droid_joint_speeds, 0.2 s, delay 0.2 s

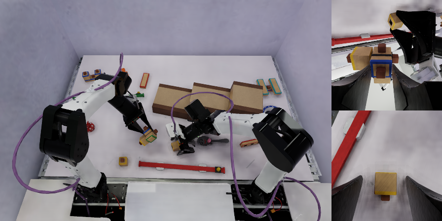R joints 42 102 51 -12 -51 -55, 187 9 28, -29 77 -57, 94 35 -1, 69. L joints -15 99 72 -68 37 -37, 224 127 125, -22 -56 -80, 46 -78 42, 31. Camera -110 32 836, 51 2 -86, 1 -100 -2

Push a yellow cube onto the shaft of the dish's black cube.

[0.00, 0.00, -0.01, 0.00, 0.00, 0.01, 0.14, 0.00, 0.00, 0.00, 0.00, 0.00, 0.00, 1.00]
